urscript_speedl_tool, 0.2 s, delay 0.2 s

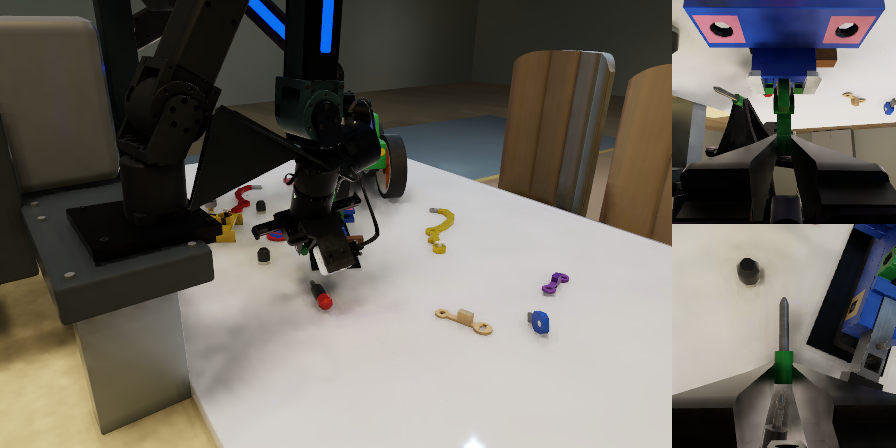R -53 318 699, -17 86 47, 87 -10 49, 12. L -7 260 807, 9 59 -80, 99 0 12, 11. Camera 383, 0 37 93, 100 0 0

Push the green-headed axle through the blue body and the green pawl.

speedl(in_tool([0.020, 0.150, -0.104, -0.25, 0.25, -0.59]), a=5) # right
rq_move(255) # right
speedl(in_tool([0.000, 0.000, 0.000, 0.00, 0.00, 0.00]), a=5) # left
rq_move(255) # left
